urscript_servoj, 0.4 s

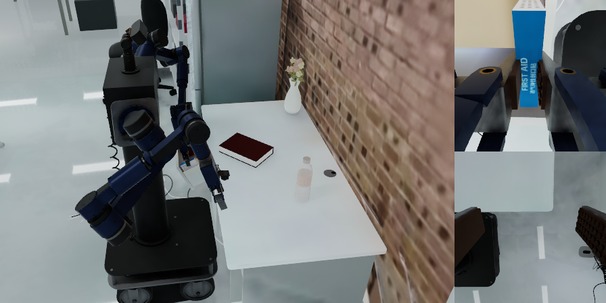R joints -147 59 143 -79 102 16, 239 -505 252, 29 1 -96, -1 -100 -1, 75. L joints 58 50 -114 160 -61 78, 155 320 -178, 17 0 -99, 0 -100 0, 11. Camera 105 -1553 1169, 12 82 -56, 99 -14 0
servoj([-2.5656, 1.0382, 2.4951, -1.3778, 1.7879, 0.2770]) # right
rq_move(1) # right
servoj([1.0136, 0.8742, -1.9811, 2.7929, -1.0599, 1.3666]) # left
rq_move(216) # left

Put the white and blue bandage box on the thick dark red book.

servoj([-2.5674, 1.0217, 2.4896, -1.3752, 1.7837, 0.2875]) # right
servoj([0.7487, 0.6395, -2.2046, 2.3593, -1.0743, 1.5154]) # left
rq_move(237) # left
